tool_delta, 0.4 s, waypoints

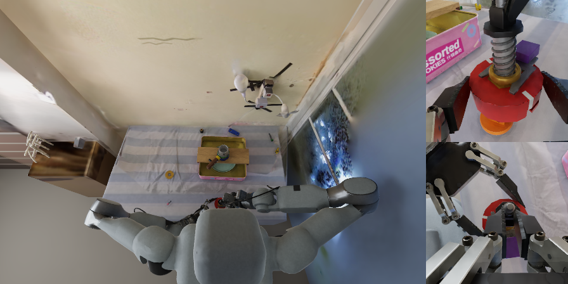R 31 1152 191, -56 82 13, 24 1 97, 13. L 25 1222 191, 78 35 52, 55 0 -83, 68. Camera 1293, -1 90 43, 100 1 0

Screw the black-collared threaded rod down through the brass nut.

R500500500500500500514 L500500500500501500485
